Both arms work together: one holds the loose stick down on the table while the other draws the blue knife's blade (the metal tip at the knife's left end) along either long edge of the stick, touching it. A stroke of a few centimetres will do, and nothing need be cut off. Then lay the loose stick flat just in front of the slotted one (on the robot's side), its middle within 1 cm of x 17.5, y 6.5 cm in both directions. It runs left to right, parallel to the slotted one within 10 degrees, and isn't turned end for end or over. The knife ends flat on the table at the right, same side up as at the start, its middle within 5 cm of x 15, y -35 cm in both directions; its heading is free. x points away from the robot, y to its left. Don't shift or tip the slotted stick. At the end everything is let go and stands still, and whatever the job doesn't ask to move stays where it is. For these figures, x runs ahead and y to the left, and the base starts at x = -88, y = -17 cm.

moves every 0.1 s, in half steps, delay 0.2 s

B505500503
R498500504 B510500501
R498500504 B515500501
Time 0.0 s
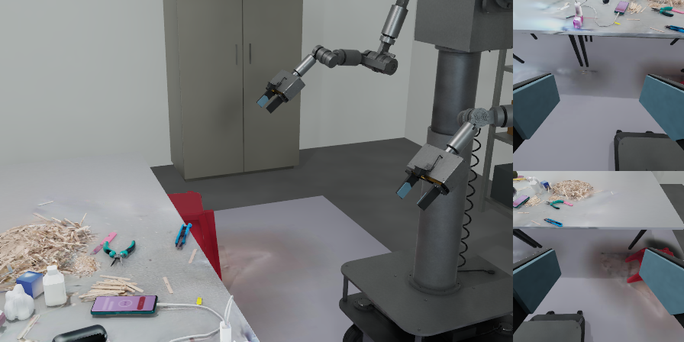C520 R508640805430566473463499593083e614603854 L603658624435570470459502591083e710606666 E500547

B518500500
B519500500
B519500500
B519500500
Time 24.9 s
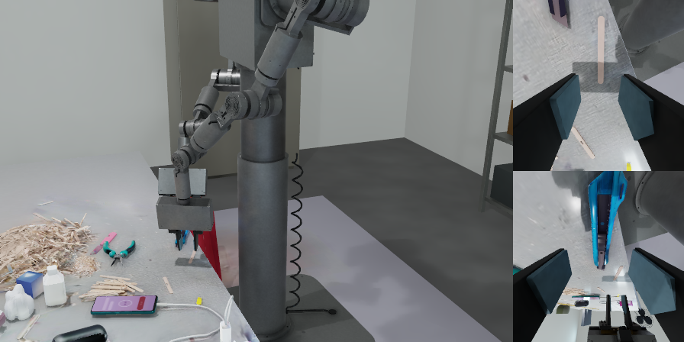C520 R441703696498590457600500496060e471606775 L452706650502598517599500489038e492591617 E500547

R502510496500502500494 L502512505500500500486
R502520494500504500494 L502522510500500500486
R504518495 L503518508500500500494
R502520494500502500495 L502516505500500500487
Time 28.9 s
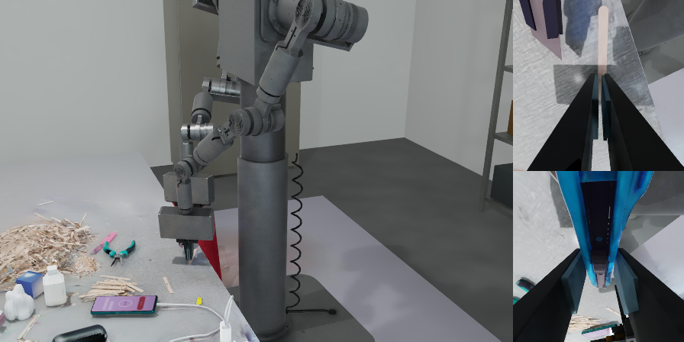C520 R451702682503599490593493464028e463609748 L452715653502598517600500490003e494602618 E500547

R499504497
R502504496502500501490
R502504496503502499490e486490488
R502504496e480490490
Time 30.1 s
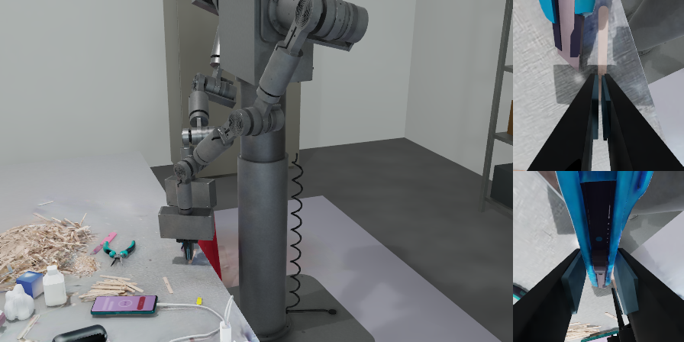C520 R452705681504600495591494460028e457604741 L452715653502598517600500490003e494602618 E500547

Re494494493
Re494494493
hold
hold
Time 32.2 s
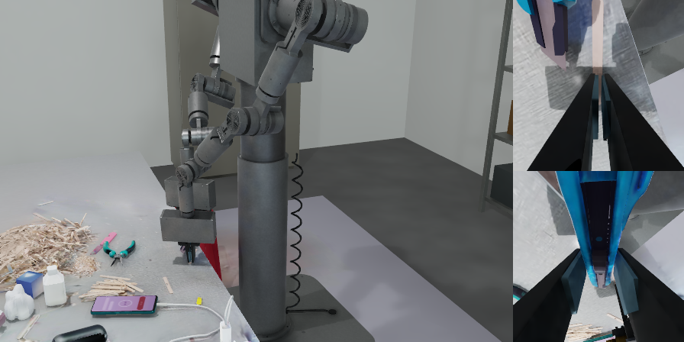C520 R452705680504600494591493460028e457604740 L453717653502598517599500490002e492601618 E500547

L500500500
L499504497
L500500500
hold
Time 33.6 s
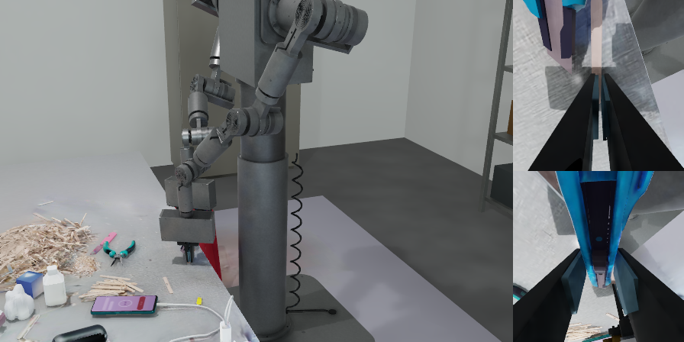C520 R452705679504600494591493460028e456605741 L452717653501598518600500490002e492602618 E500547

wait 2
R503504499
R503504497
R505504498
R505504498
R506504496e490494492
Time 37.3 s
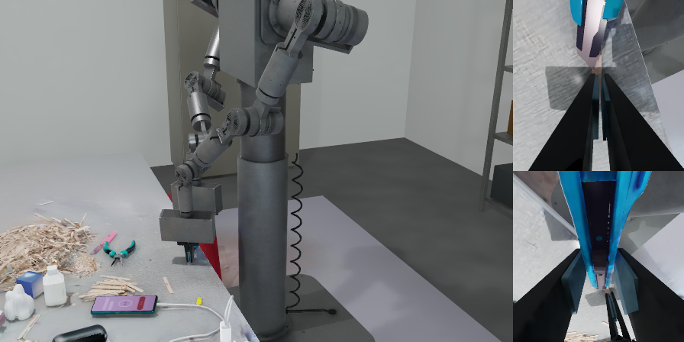C520 R457708680505600495591493460028e452603738 L452717653501598518600500490002e492602618 E500547

R500504511
R501502513503500499490
R501504513
R502504512
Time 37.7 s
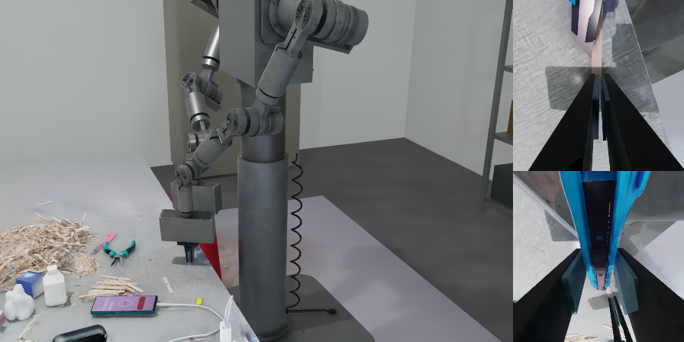C520 R457709683505600496592494460028e450604741 L452717653501598518600500490002e492602618 E500547

R502504512
R500504511
R501502509503500499490e489498500
R501502509e488496497
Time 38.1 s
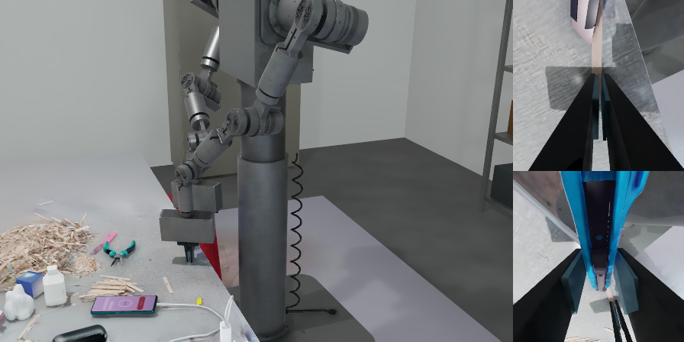C520 R457709686505600496592494460028e449604743 L452717653501598518600500490002e492602618 E500547

R497504507
R500504506
R501502507
R501502507
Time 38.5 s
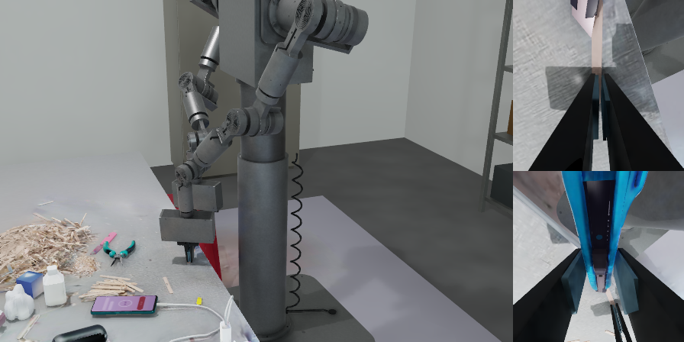C520 R457709687506600498591494460028e447604743 L452717653501598518600501490002e492602618 E500547

R501504507503500499490
R498504504
R499502502
R500502504
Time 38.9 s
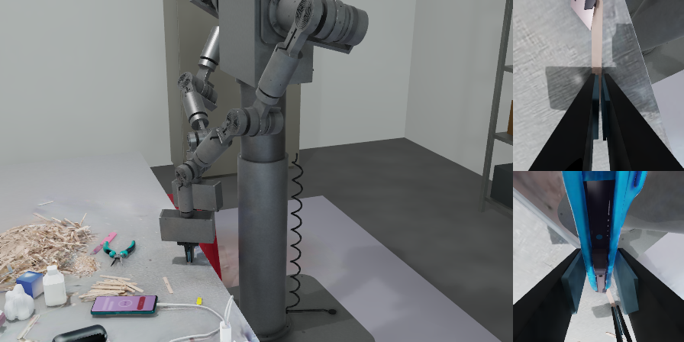C520 R457709688506600498591494460028e446605744 L452717653501598518600501490002e492602618 E500547

R501504507
R501504507
R500502506
R500502506
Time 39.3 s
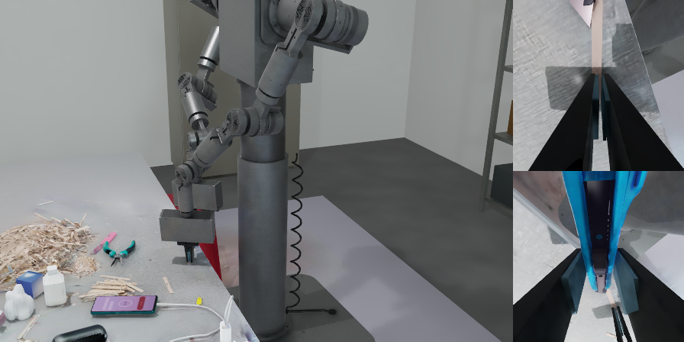C520 R457709689506600498591494460028e446605745 L452717653501598518600501490002e492602618 E500547

R500504504
Re494496493
Re494496493
hold
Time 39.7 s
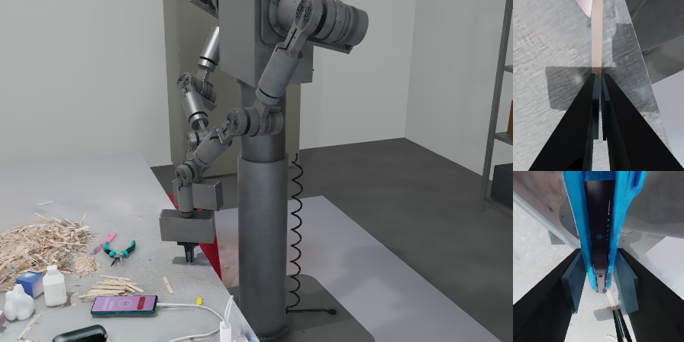C520 R458709691506600499591494459028e445605746 L452717653501598518600501490002e492602618 E500547

hold
hold
hold
hold
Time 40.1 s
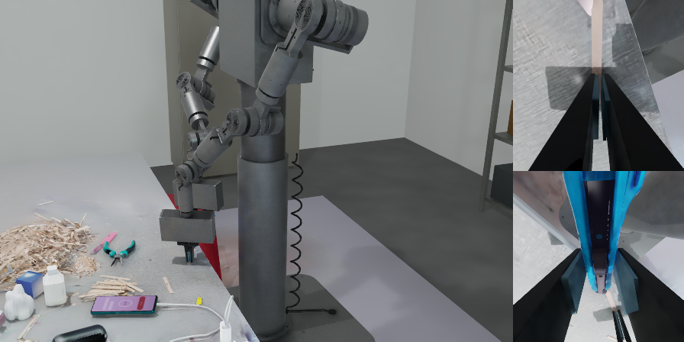C520 R458709691506600499591494460028e445605746 L452717653501598518600501490002e492602618 E500547

R500496500
R500492500
R497494501
R497492503 L500498500
R497486503 L500494500
R495490502 L500496500500500500517
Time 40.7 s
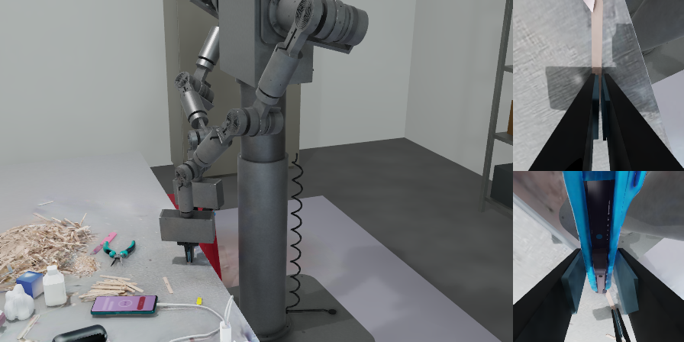C520 R458708691507600499591494460028e444605746 L452717653501598518600500490002e492602618 E500547

R496496500 L501500498500500500517
R499496502 L500500500500500500505e516512504
R499496502 Le518512510
R497496501 L505500504
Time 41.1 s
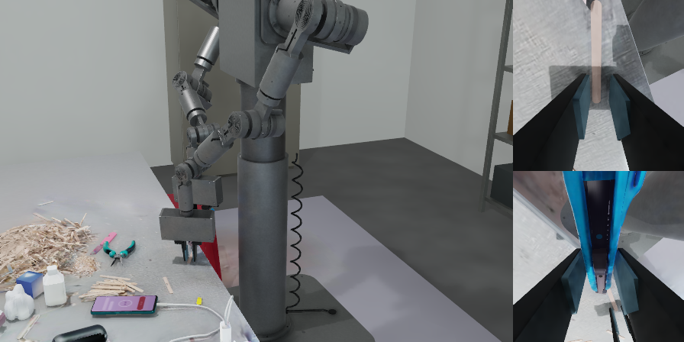C520 R457706692507600499591494460028e442604747 L452716652501599517599500490019e493603616 E500547

R497496501
R497498501
R497498501 L500500500
hold
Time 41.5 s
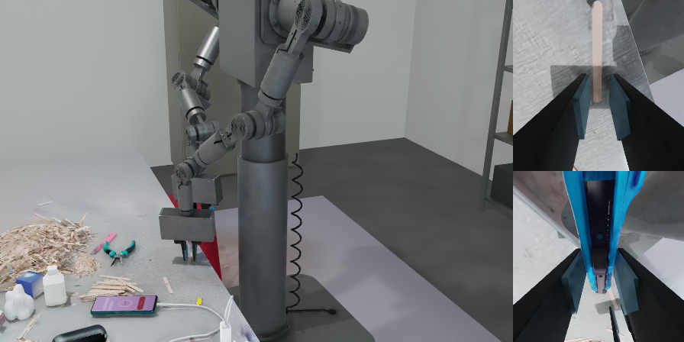C520 R457705692507600499591494460028e441604748 L452716653501598518599501490019e495604617 E500547

Le511508505
Le511506505
hold
hold
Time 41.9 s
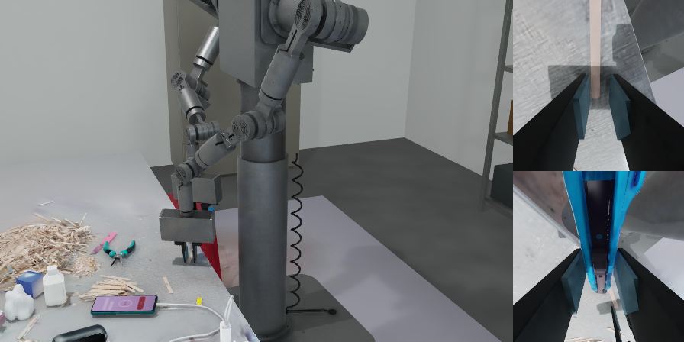C520 R457704692507600499591494460028e440604748 L453716652502599517600500490019e496604617 E500547

hold
hold
hold
hold
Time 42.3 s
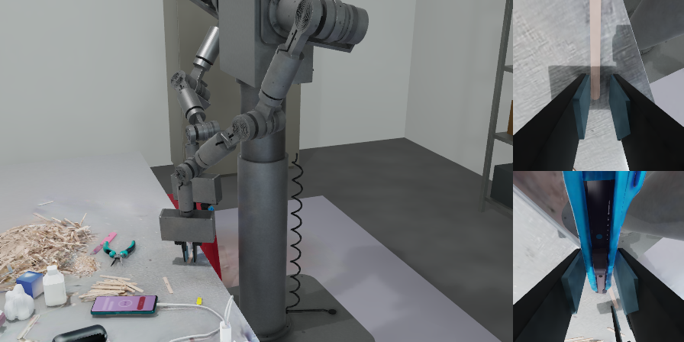C520 R457704692507600499591494460028e440604748 L453716652502598517600500490019e496604617 E500547

L499500502
L500500506
L500500506502500501500
L498502504
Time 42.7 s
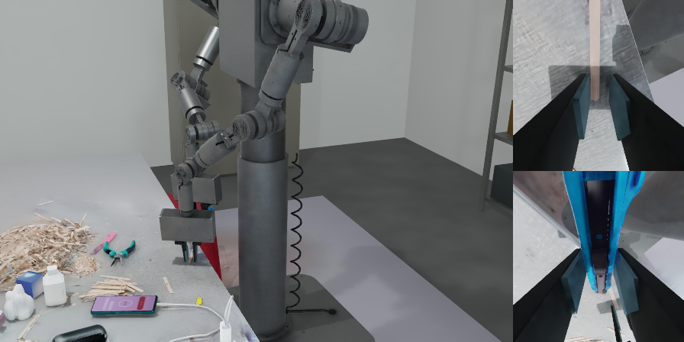C520 R457704692507600499591494460028e440604748 L453716653502598517599500490019e496604618 E500547

L498500506
L498500504503500499500
L498500506
L498500504
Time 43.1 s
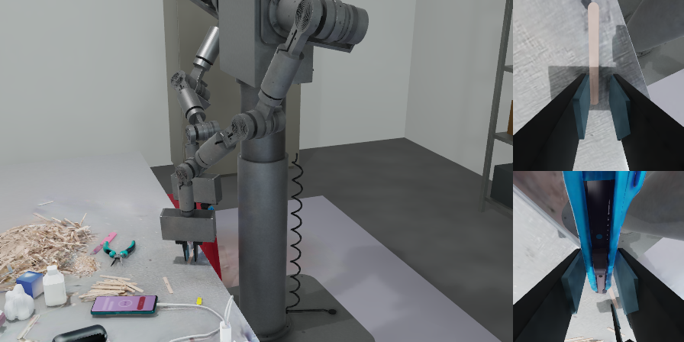C520 R457704692507600499591494460028e440604748 L453716654502598519600500491019e495604618 E500547

L498502504
L498502506
hold
L498502499
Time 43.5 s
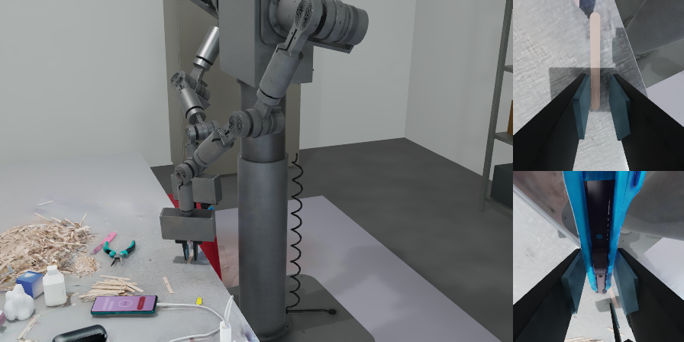C520 R457704692507600499591494460028e440604748 L453716655502598520599500490019e493603618 E500547

L498504499
L500506500
L500506500
L500504500
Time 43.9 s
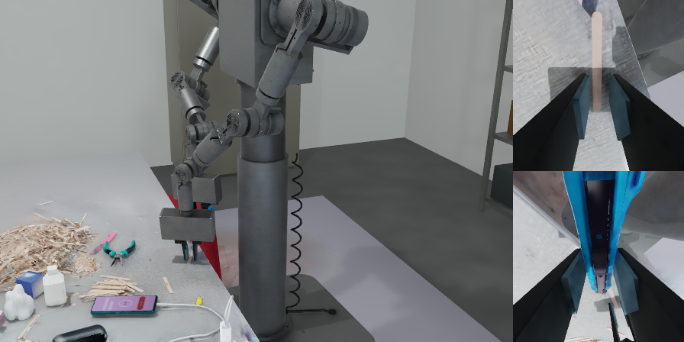C520 R457705692507600499591494460028e440605748 L453717655502598519599500490019e492602618 E500547

L500504500
L500504500
L498504499
L500506500
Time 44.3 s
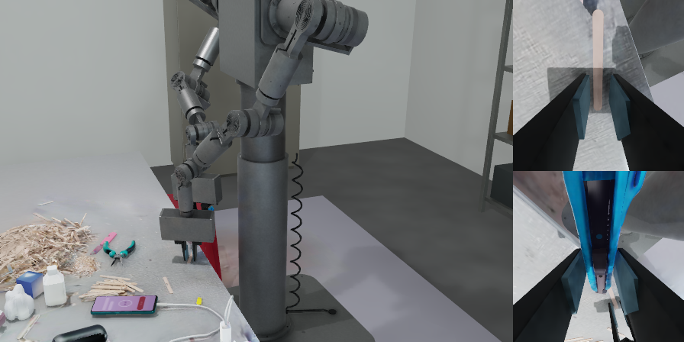C520 R457704692507600499591494460028e440605748 L452717655502598519599500490019e492602618 E500547

L500504500
L500500500
hold
hold
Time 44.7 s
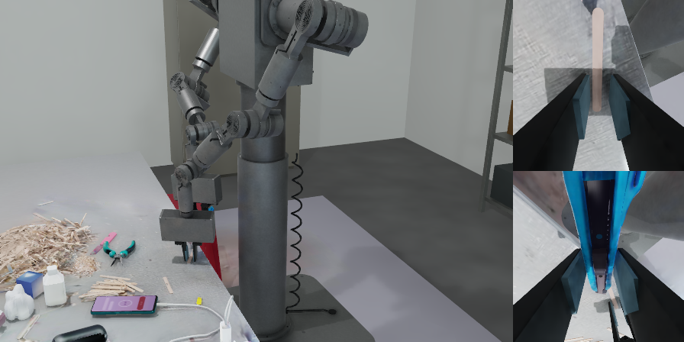C520 R457704692507600499591494460028e439605749 L453717655502598519600500491019e492603618 E500547

hold
R496500505 L498502499
R491500507498498499490
R485502509497494501490 L498502499501502498482
R482502512497494501490 L498502499501502498482
R481502514497494501490 L498502499500500500494
R481502514497494503490 L500502500500498500493
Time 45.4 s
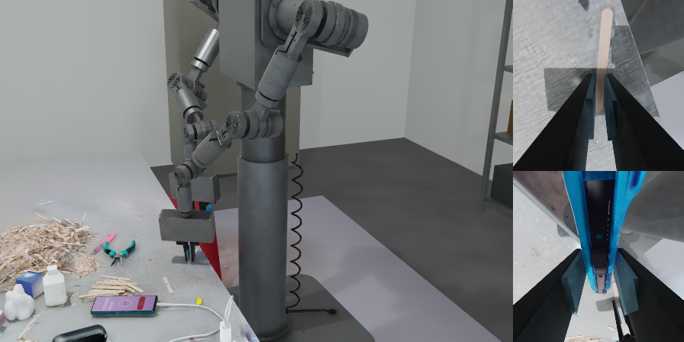C520 R454704694506600498592493462028e437606751 L452717655503598520599500489008e492603618 E500547

R482502512496494500490 L500490496500500500493
R481502514496494500490 L499478491
R488502508 L499490491e527520487
R487502510499496502490 L499498487502494501493e527518498
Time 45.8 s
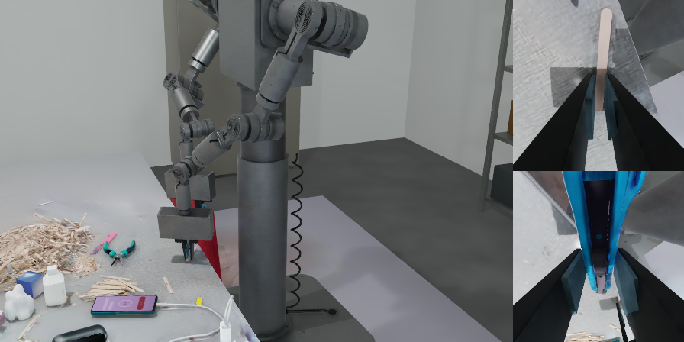C520 R450704697506600495594493467028e433606756 L452715655502598520599500489008e493605615 E500547

R479504513497492503490 L502498484503490499493
R476504516495492502490 L497498477500492500493
R475504518495492502490 L497498477500490500493
R478504517495492502490 L497498477500490500493e522512494
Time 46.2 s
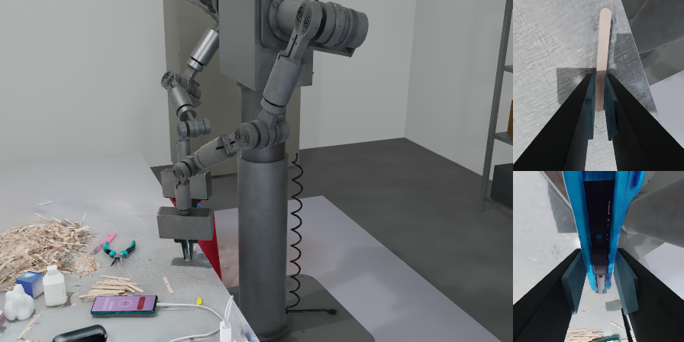C520 R447705699505600493595493471028e431606760 L451714652501598521600500492008e498609612 E500547

R478504517495492502490 L499498476500492500493e523512497
R476504516496492500490 L502498479500490500493
R482504512497494501490 L499498482500492500493
R482502512497494503490e500504522 L497500481500494500493
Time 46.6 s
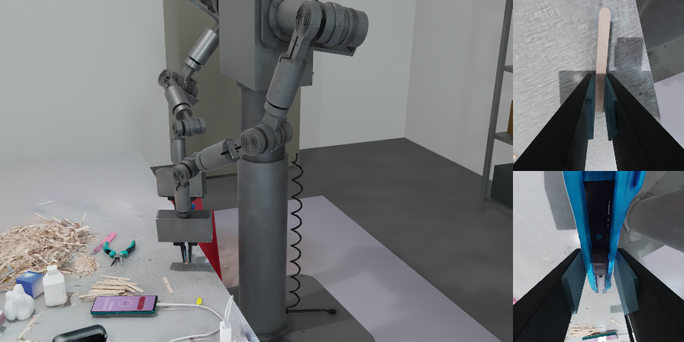C520 R442705702504599489597494478028e428606766 L451713647500598520600500500008e502611609 E500547

R479504515495492502490e499502528 L497502477500492500493
R480506518496492500490 L497502475500492500494
R478504517496492500490 L497500475500492500494
R478504517495492502490 L497502475500490500494
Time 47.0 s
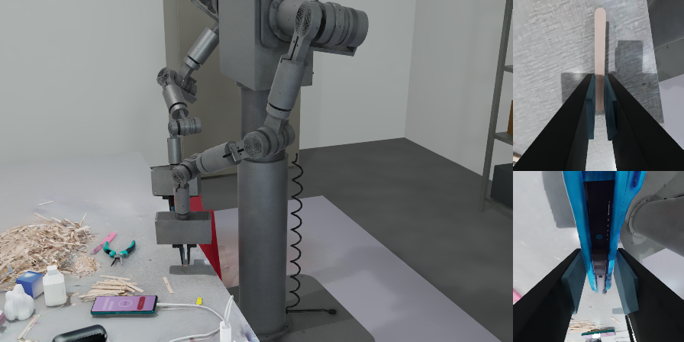C520 R437706705503599486599494485028e425605771 L450713642499598520600500505008e503612606 E500547

R476504516497492503490 L497502475500490500494
R476504516497492503490 L497500475500492500494
R482502512497494503490 L499500482500494500494
R483502515496494500490 L500502480500494500494
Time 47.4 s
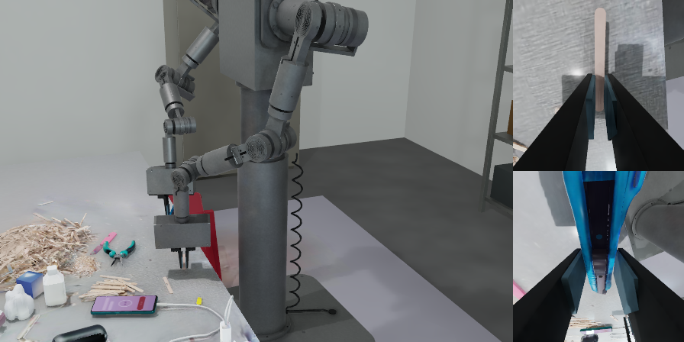C520 R433706708503598482599495490028e423604776 L450713637497598520599500511008e505613603 E500547

R480504516496492500490 L497502475500492500494
R476504516497492503490 L497502475500490500494
R477504514495492502490 L497500475500490500494
R478504517495492502490e500498526 L497500475500492500494
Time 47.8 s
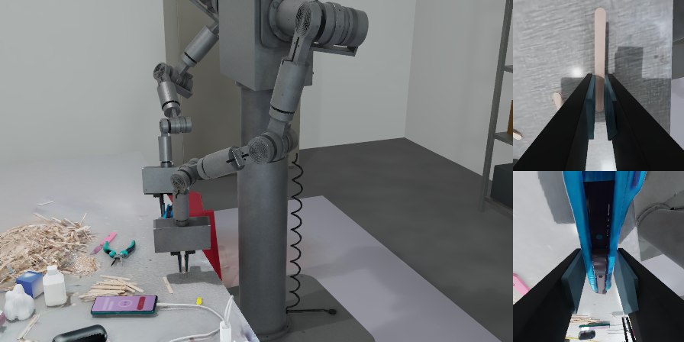C520 R428707711503598479600496496028e421603780 L449713632496598520599500517008e506614600 E500547

R478504517495494502490e501498524 L497502477500492500494
R480504516496494500490 L498502478500492500494
R481502514497494501490 L500500480500492500494
R485506511497496501490 L499502482500494500494
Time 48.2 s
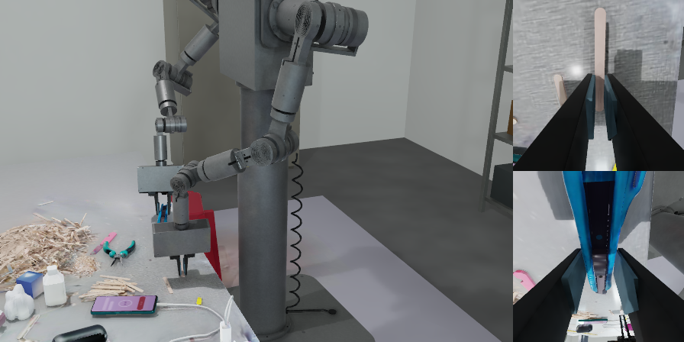C520 R424707714503597475600497502028e420602784 L449713628495598520597500523008e507614598 E500547

R488510508 L498504484
R488512508499498502490 L496502483500496500494e494494484
R489510506 L498502484e496494483
R492508508500498500490 L498502484498498499494
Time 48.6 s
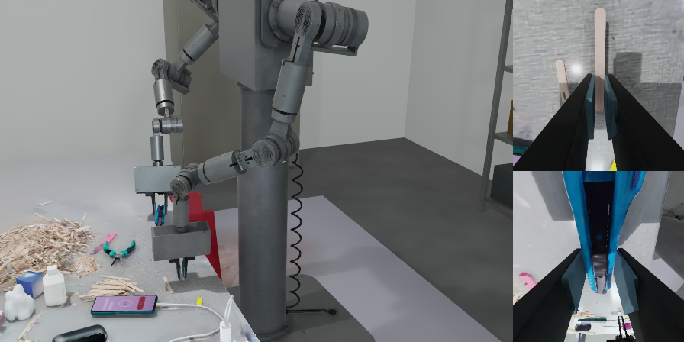C520 R421709716503596473600498505028e419601786 L449714624494598520596500528008e508614595 E500547

R493508506497496501490 L498502488498496499494
R491508505 L498502490
R493508506 L498502490
R494506504 L499502491500496500494
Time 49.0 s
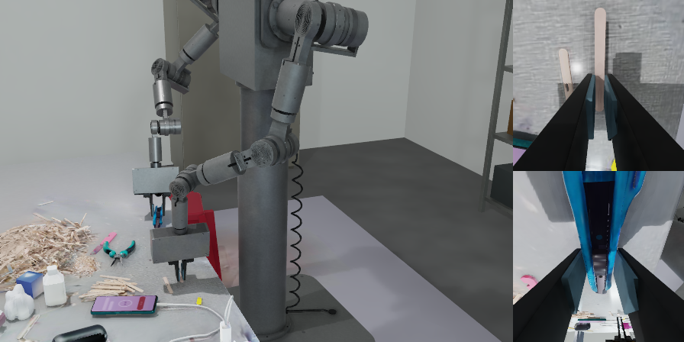C520 R419710717503596472600499507028e419600786 L449714621495598519596500529008e507613594 E500547

R495506502500498500490 L499500491
R495506502 L499500491
R497504503 L499502493
R497504503498498499490 L500502496
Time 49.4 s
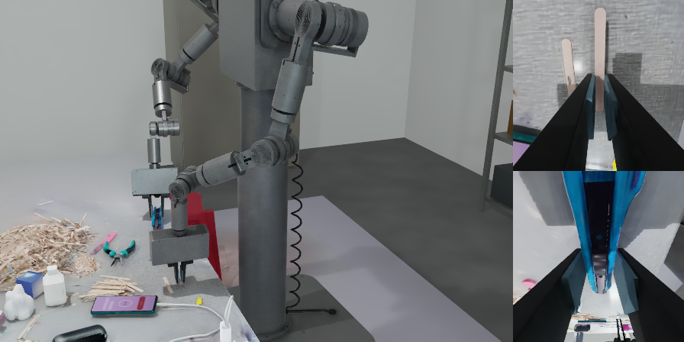C520 R417711718503596472600499508028e418600786 L449714619494598519595500531008e508613593 E500547

R497504503 L500500496500498500494
R497504503 L499500493
R497504503 L498502495
R497504503499498502490 L500502496
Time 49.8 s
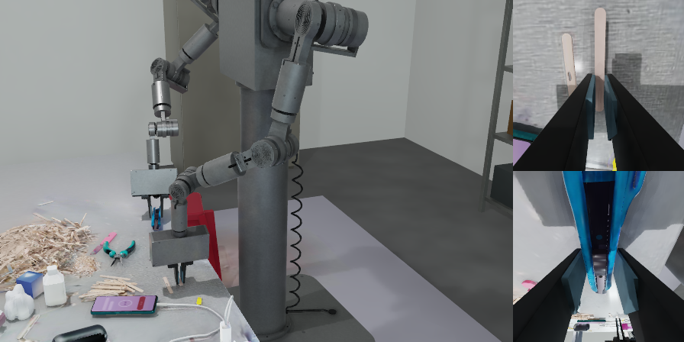C520 R417712718504596472600498509028e418600786 L449714618494598519595499532008e508613592 E500547

R497504503 L500500496500498500494
R497504503 L500502496
R497504503 L499502493
R497504503 L499500493500498500494
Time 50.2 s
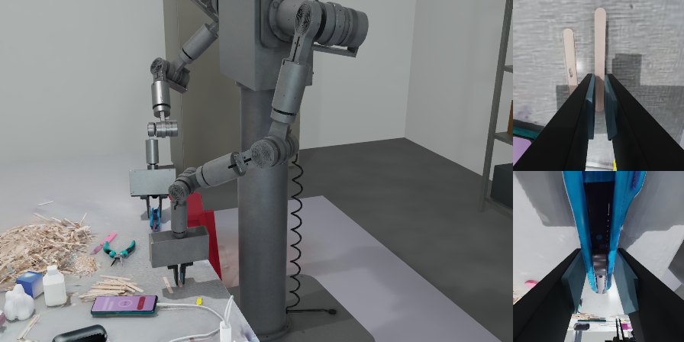C520 R416712719503596471600499510028e418600786 L448715617494598519595500532008e508613592 E500547

R497504501 L498500495
R497504501500498500490 L500502496
hold
hold
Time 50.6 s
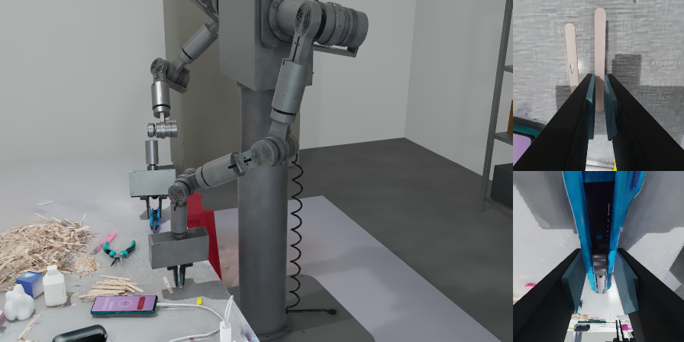C520 R416713720504596471600499510028e418600786 L448715616494598519594500533008e508613591 E500547

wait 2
R500504500 L502504496500498500494
R500508500 L501506492
R500508500 L500508494
R500508500 L501508498
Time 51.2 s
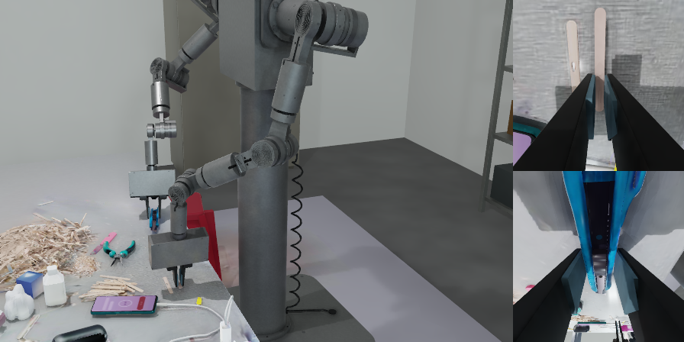C520 R415714720504596472599499510028e418600786 L448715616494598519594500534008e508613591 E500547

R500506500 L500504500
R500504500 L500504500
R500504500500500500519 L500502500500498500514
R501502498500500500519 L500500500500498500509
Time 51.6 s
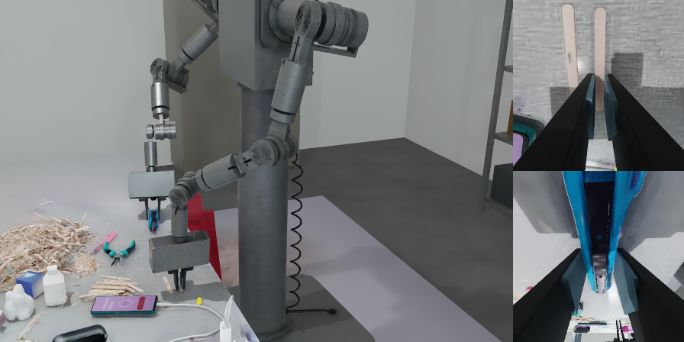C520 R414715720503596471599500510028e418600785 L449716614494598518594499534008e507613591 E500547

R501502498500500500513
hold
hold
hold
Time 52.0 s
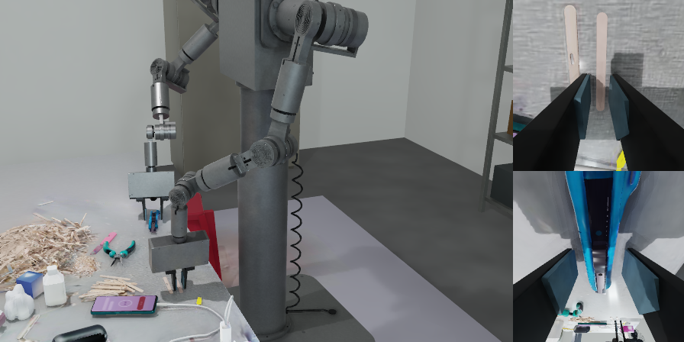C520 R414715720503596471599500510046e418600785 L448716614493598519594500534018e507613591 E500547

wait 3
R500490500 L500492500
R500480500 L500482500
R499460502 L501460498
R498440506 L503440493
R496432509498500499508 L507434488501502503511
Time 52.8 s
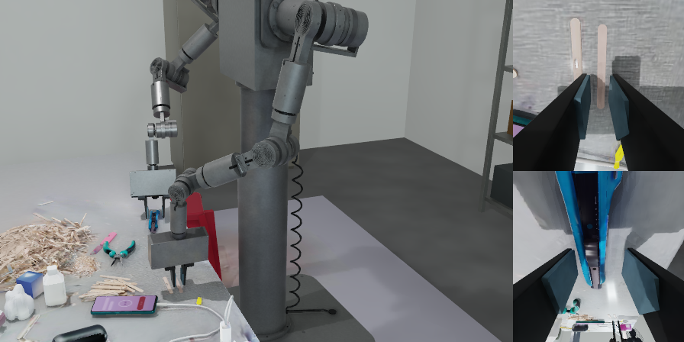C520 R416712720504596471599499511046e417599787 L448712615493598519594500535018e509613589 E500547

R496432516498500499508 L512434486501502503511
R494446515499500502505e497486542 L512450486500500500512
R495462511e504494532 L509464489500500500508
R499484508 L505482493
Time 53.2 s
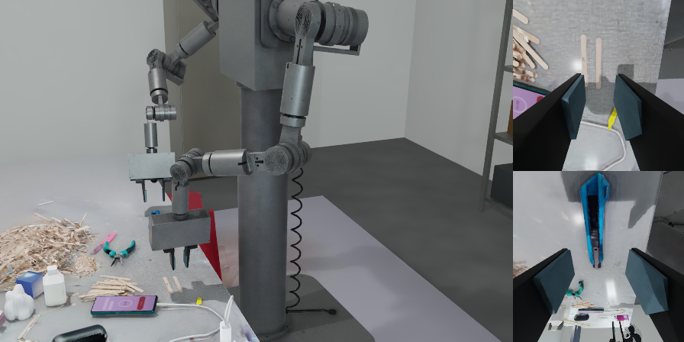C520 R414696722503595470599500511055e413593796 L450697612493598519594500534033e516614583 E500547

hold
hold
hold
hold
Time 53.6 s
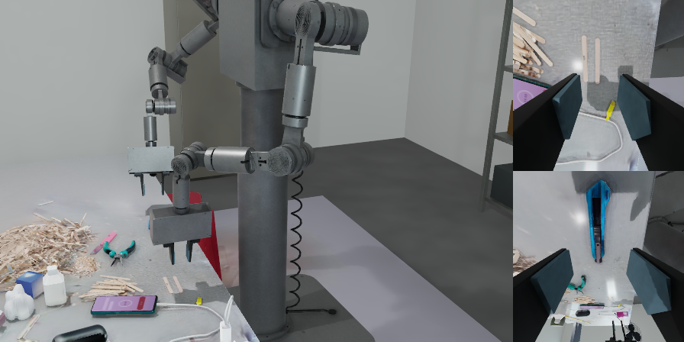C520 R415694723504595470599500511056e414593799 L451695611493598519594500534036e517614581 E500547

hold
hold
hold
hold
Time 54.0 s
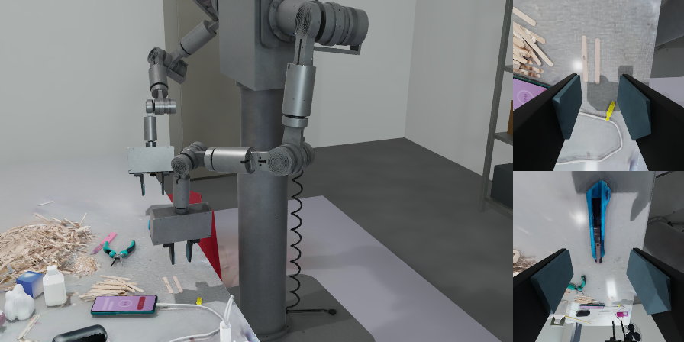C520 R415694723504595470599500511056e414593799 L451695611493598519594500534036e517614581 E500547

hold
hold
hold
hold
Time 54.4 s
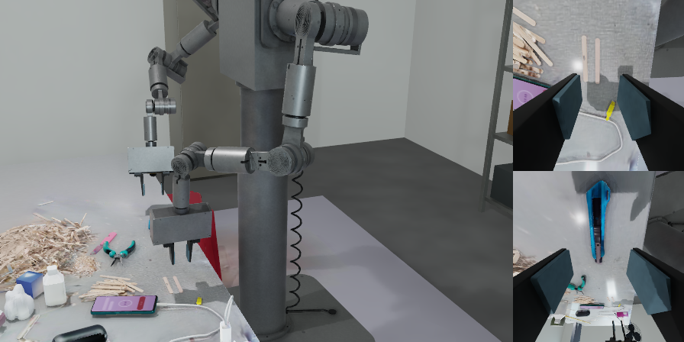C520 R415694723504595470599500511056e414593799 L451695611493598519594500534036e517614581 E500547

hold
hold
hold
hold
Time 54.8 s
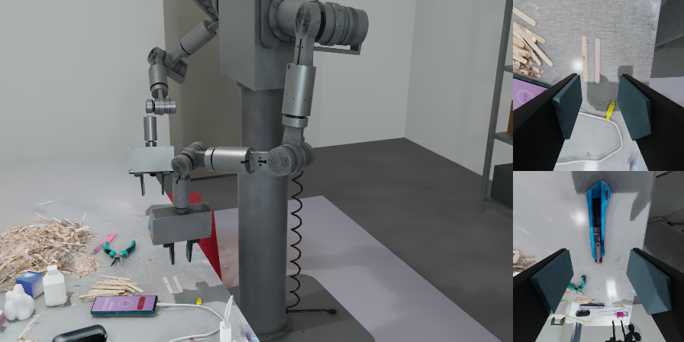C520 R415694723504595470599500511056e414593799 L451695611493598519594500534036e517614581 E500547

done
